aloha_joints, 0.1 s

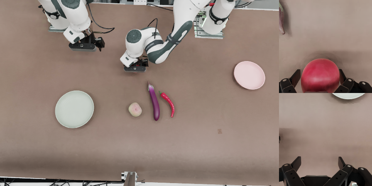R joints 27 -13 16 -149 5 136 39, 313 -242 181, 0 0 -100, -2 -100 0, 89. L joints -35 38 -22 -107 18 139 -68, 339 4 21, -2 3 -100, -2 -100 -3, 89. Camera 844 15 1048, -31 1 -95, -2 100 2
[-0.613, 0.672, -0.377, -1.868, 0.320, 2.429, -1.186, 1.00, 0.463, -0.230, 0.274, -2.599, 0.085, 2.380, 0.674, 1.00]

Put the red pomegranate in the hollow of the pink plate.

[-0.613, 0.662, -0.377, -1.878, 0.325, 2.455, -1.192, 0.55, 0.463, -0.230, 0.274, -2.599, 0.085, 2.380, 0.674, 1.00]
